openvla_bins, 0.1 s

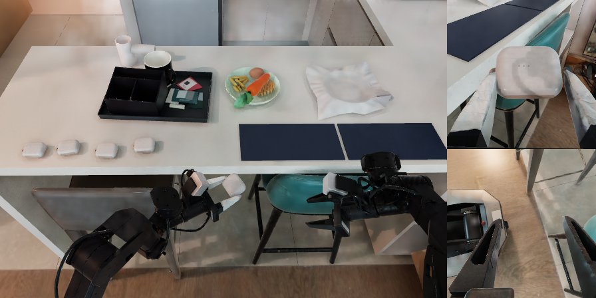R 206 149 735, -77 25 58, 22 -75 62, 59. L 18 100 817, 87 -38 32, 49 66 -57, 60. Camera 749, 1 -62 -79

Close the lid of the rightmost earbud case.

129 127 129 128 130 130 151 122 123 131 128 122 121 48
